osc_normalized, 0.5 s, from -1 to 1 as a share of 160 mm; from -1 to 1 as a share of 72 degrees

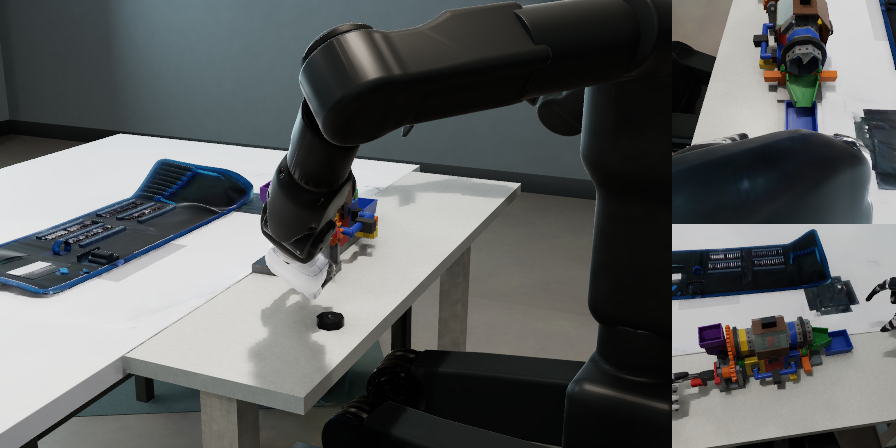R 508 -176 152, -12 63 -77, 98 17 0, 77, tips -34 72 169, -36 163 177, -33 94 115, -52 95 113, -70 99 108. L 401 224 95, 29 -94 16, 45 -1 -89, 81, tips 2 75 166, 4 170 177, 14 99 111, 32 102 111, 50 107 111. Camera -226 1169 466, 50 -81 -30, -85 -53 0

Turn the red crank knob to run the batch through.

[0.000, 0.000, 0.000, 0.000, 0.000, 0.000, -0.90, 0.000, 0.000, 0.000, 0.000, 0.000, 0.000, 0.000, 0.000, 0.000, 0.000, 0.000, 0.000, 0.000, 0.000, 0.000, -0.195, -0.048, 0.151, 0.000, 0.002, 0.000, -1.00, 0.000, 0.000, 0.000, 0.000, 0.000, 0.000, 0.000, 0.000, 0.000, 0.000, 0.000, 0.000, 0.000, 0.000, 0.000]
